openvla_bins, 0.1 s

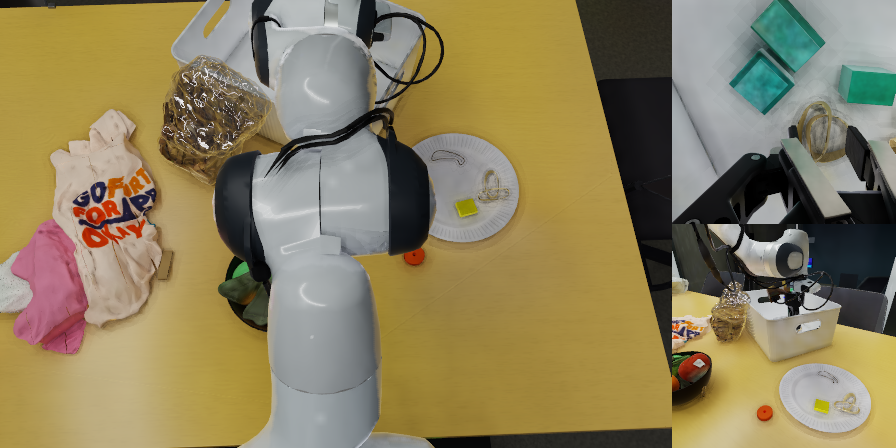R 7 -263 1173, 1 40 92, -70 -65 29, 40. Camera 1014, 0 -40 -92

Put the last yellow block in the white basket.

128 125 121 128 128 128 116
